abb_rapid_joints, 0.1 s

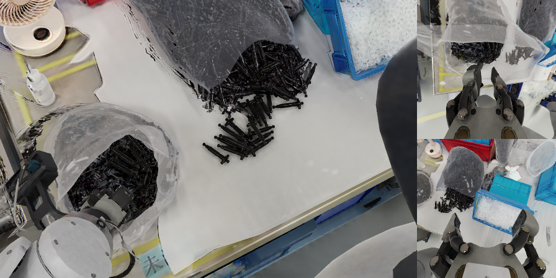R joints -60 -23 102 -123 -14 12 80, 450 -333 259, 75 24 -62, 31 -95 1, 121. L joints 91 20 -93 -137 -67 31 -10, 368 214 130, 50 -36 -79, 17 -85 49, 16. Camera 91 210 843, 38 -20 -90, -47 -88 0
T_ROB_R: MoveAbsJ [-59.6,-23.3,101.6,-122.7,-14.0,12.1,80.0], vmax, fine, tool0;
T_ROB_R: g_MoveTo 120.6;
T_ROB_L: MoveAbsJ [91.5,20.2,-93.4,-137.5,-66.7,30.6,-9.6], vmax, fine, tool0;
T_ROB_L: g_MoveTo 16.1;

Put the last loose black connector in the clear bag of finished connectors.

T_ROB_L: MoveAbsJ [89.6,28.2,-104.3,-138.0,-78.2,39.8,-15.0], vmax, fine, tool0;
T_ROB_L: g_MoveTo 16.3;
